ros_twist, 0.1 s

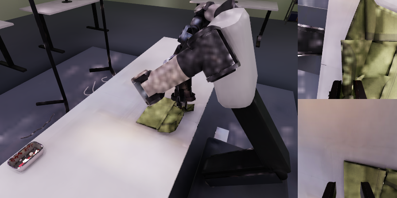R 260 -185 156, 34 1 -94, -94 -1 -34, 30. L 100 29 107, -19 14 -97, 97 20 -16, 12. Camera -84 792 755, 36 -70 -61, -89 -46 0

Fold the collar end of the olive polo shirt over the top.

right_twist: {linear: {x: 0.000, y: 0.000, z: 0.000}, angular: {x: 0.00, y: 0.00, z: 0.00}}
right_gripper: {position: 0.031}
left_twist: {linear: {x: 0.152, y: 0.006, z: 0.131}, angular: {x: 0.17, y: 0.44, z: -0.21}}
left_gripper: {position: 0.008}
